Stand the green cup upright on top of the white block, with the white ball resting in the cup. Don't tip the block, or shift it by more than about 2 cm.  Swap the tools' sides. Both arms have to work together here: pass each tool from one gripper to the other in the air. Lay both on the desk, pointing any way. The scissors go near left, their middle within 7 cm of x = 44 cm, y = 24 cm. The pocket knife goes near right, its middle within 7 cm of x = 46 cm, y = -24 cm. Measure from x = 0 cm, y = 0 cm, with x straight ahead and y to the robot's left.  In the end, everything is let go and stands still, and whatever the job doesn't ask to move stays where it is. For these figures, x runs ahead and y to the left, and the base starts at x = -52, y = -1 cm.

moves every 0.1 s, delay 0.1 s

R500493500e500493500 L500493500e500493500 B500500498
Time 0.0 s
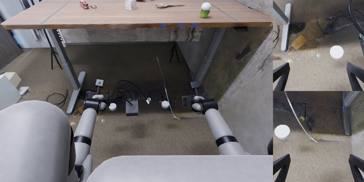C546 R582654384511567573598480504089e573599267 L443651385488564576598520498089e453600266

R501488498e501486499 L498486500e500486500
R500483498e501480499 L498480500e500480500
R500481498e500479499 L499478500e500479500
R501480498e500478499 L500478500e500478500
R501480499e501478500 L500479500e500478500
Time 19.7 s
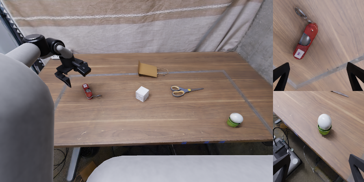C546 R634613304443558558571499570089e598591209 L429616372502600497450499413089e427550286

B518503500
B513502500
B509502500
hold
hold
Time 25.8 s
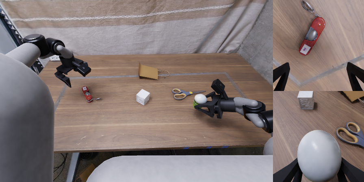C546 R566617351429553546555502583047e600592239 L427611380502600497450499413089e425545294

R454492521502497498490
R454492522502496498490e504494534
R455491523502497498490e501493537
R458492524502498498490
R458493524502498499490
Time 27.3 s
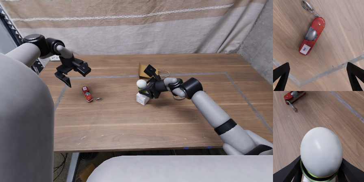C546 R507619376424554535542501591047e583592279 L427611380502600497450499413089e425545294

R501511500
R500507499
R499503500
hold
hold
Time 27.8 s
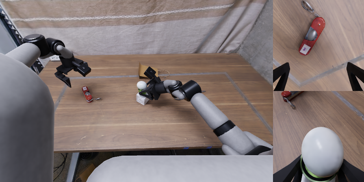C546 R507622376424554535543501591047e583592279 L427611380502600497450499413089e425545294

hold
hold
hold
hold
hold
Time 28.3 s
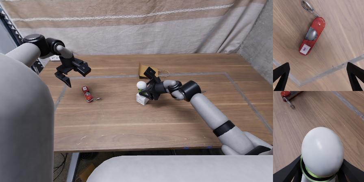C546 R507622376424554536543500590047e583592279 L427611380502600497450499413089e425545294

hold
hold
R500499500501499500533
R500499499500499500533
R501500499499500500524
R501500499500500500505
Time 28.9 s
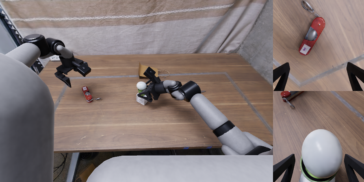C546 R507622376424554536543499590077e583592279 L427611380502600497450499413089e425545294

hold
hold
hold
R507493497 L501501501501502501475
R514488494 L502502501502503502475
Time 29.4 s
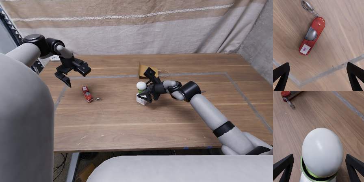C546 R507622376424553536543499591079e584592278 L427611380502600497450499413083e425545294

R526481489 L503506501503507503488
R535477485 L504507501504509504500e499495498
R533468478500495503483 L504513499505512506500e497495496
R527462473500490506483 L504511501507514507500
R520454470502485509491 L504508503509515508500
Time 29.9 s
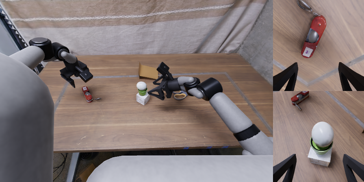C546 R519609369420550533539501592066e593590272 L429614381495600505438501422063e425544293

R514448467503482512500 L504512501508515508500
R512446465503481514500 L505519497506515508500
R511447465503480514500 L505517498506514507500
R510451468503481513500e514487495 L505512499505513506500
R509453471503483512500e512487498 L503511498504511506500
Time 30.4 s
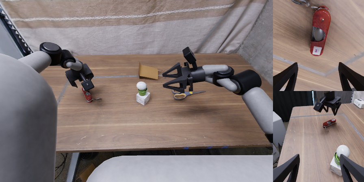C546 R527582352404528507507501600061e602586265 L431619384485596523420502440063e423546290

R508465479502488508500 L502509497503508504500
R506475486502492505500 L503508497502505502500
R502486491501495502500 L500505497
R501493496 L501504497
R499497498 L500503498
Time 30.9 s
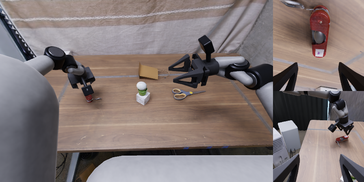C546 R530570345402517492492499600061e605583264 L432621384483594529414501449063e422547289

R499497498 L501503498
R500497498 L501503498
R500497498 L501502498
R500498500 L501502498
R500498500
hold
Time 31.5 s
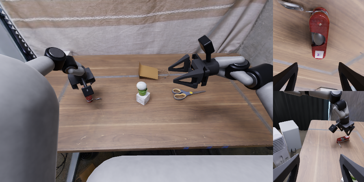C546 R530570344402517491491499600061e606583264 L432622384483594529414500449063e422547289

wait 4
L498509502
L496519504
L496529507
L498532509
L501524509
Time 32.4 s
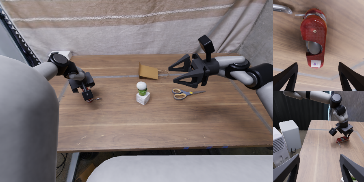C546 R530570344402517491491499600061e606583264 L429630385482594529414499449063e424551291

L503517506
L502509505
L500506504
L501503502500500500460
L502500501500500500460
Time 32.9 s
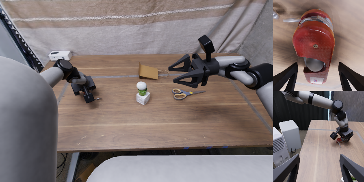C546 R530570344402517491491499600061e606583264 L428638388482594530414499450056e429556294

L502499501499499500471
L501500500499499500489
L503499501500500499489
L502499501500500499489
hold
